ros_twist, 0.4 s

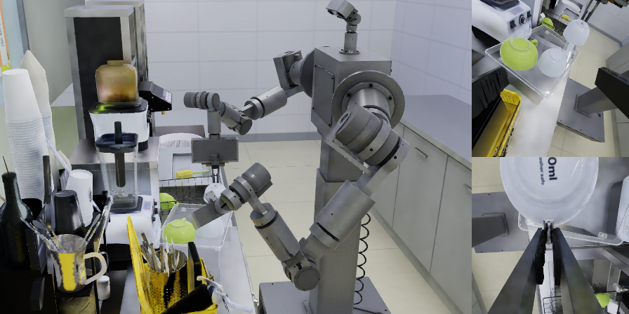R 414 51 481, -1 13 -99, 100 -6 -1, 7. L 442 371 526, 11 -84 -52, -89 -31 32, 95. Camera 507 1716 1192, -9 -93 -34, -100 10 0

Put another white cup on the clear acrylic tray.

right_twist: {linear: {x: 0.000, y: 0.001, z: -0.014}, angular: {x: 0.00, y: 0.00, z: 0.00}}
right_gripper: {position: 0.000}
left_twist: {linear: {x: 0.000, y: 0.000, z: 0.000}, angular: {x: 0.00, y: 0.00, z: 0.00}}
left_gripper: {position: 0.096}
